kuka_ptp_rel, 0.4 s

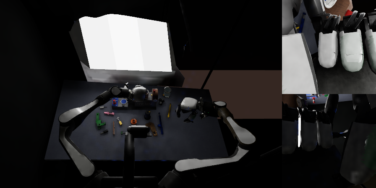R joints -37 -35 75 -73 61 23, 350 -275 174, -51 50 -70, -70 -71 1, 30, tips 30 101 70, 32 45 75, 19 75 5, 35 73 -7, 50 72 -24. L joints 7 -80 82 127 -36 1, 543 12 170, 25 0 -97, 1 -100 0, 10, tips 39 -95 64, 37 -58 67, 19 -76 8, 34 -74 -5, 46 -74 -24. Camera -130 -3 1137, 57 -1 -82, 0 -100 2

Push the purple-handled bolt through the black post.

R: GRIP(28.1)
L: PTP_REL {A1 0.05, A2 0.27, A3 -0.26, A4 -0.36, A5 0.17, A6 0.41}
L: GRIP(18.9)
